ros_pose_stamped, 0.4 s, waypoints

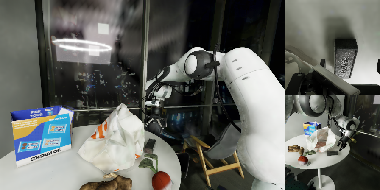R 595 -167 75, -24 37 -90, -83 -55 0, 88. Camera 1 459 452, 75 -65 -15, -65 -76 5
pose: {position: {x: 0.5946, y: -0.1674, z: 0.0752}, orientation: {x: -0.858, y: 0.462, z: 0.197, w: 0.107}}
gripper: {position: 0.0876}

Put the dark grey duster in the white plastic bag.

pose: {position: {x: 0.5816, y: -0.1455, z: 0.0159}, orientation: {x: -0.861, y: 0.460, z: 0.192, w: 0.104}}
